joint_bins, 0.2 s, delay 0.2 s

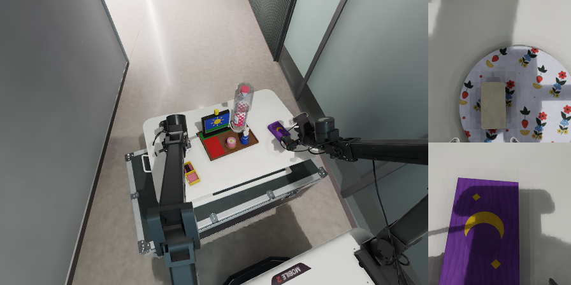R joints 2 104 53 15 -3 -7, 478 -273 54, 78 9 -62, 16 -98 6, 74. L joints -13 139 124 -41 -11 -16, 596 200 59, 55 6 -83, 11 -99 0, 29. Camera 142 209 709, 52 -20 -83, -37 -93 0

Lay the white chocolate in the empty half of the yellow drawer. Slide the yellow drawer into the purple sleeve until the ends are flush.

127 128 128 128 127 128 215 128 128 128 128 128 128 86
